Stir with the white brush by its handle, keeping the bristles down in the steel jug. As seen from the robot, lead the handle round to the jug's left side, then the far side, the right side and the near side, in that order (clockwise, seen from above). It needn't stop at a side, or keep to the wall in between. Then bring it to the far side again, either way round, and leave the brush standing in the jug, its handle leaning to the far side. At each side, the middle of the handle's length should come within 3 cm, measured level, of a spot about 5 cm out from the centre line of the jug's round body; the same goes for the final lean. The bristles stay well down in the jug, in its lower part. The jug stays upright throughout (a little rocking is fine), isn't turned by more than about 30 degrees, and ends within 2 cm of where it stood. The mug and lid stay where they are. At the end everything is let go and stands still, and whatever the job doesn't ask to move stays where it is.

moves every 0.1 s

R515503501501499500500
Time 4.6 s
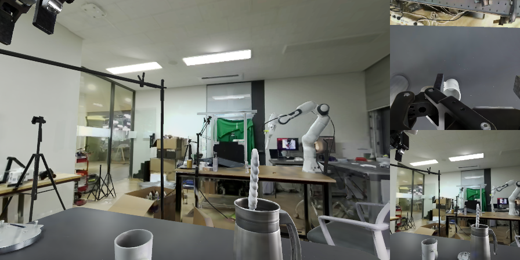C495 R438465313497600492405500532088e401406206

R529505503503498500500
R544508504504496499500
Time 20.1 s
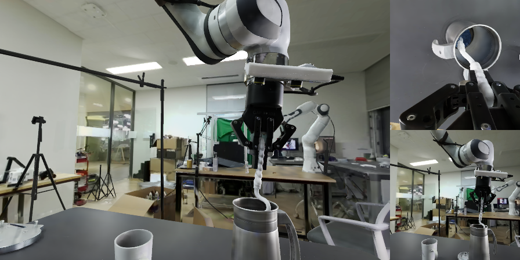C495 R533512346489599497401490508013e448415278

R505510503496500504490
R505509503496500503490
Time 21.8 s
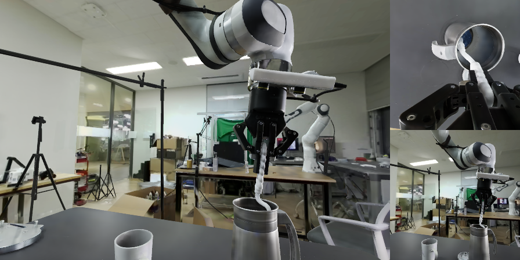C495 R534514347487599495401487508013e450417280

R501502501
R502502501
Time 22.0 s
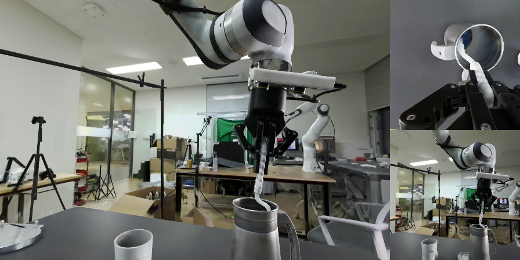C495 R534514347486599494401487507013e450418280

R502502501
hold
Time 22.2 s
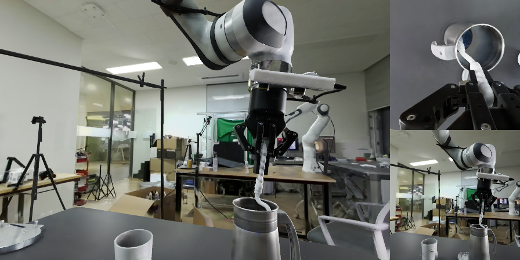C495 R534514347486599494401487507013e450418281

hold
hold
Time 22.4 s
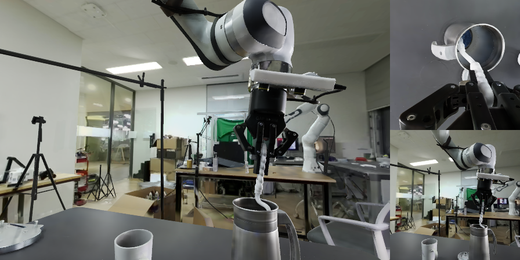C495 R534514347486599494401486507013e451418281

R501500500500501500527
R501500500500501500527
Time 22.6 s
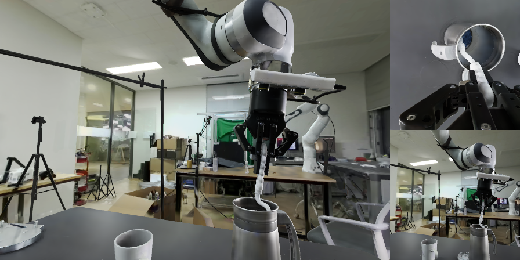C495 R535514347486599494401486507018e451418281

R500500500500501500526
R500500500500501500517
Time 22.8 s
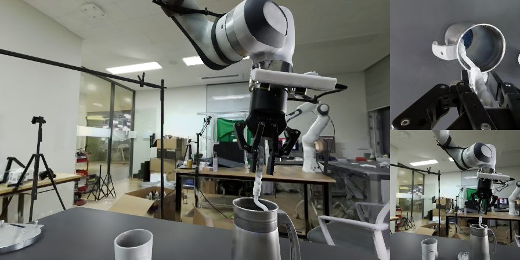C495 R535514347486599494401486508035e451418281

R499501500500501500508
hold
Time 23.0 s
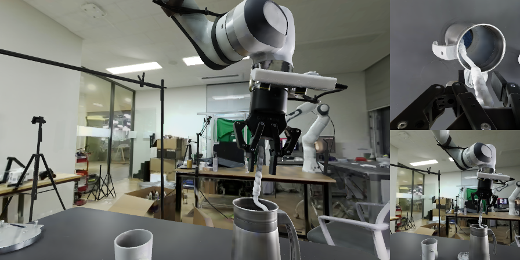C495 R535514347486599494401486508040e451418281

hold
hold
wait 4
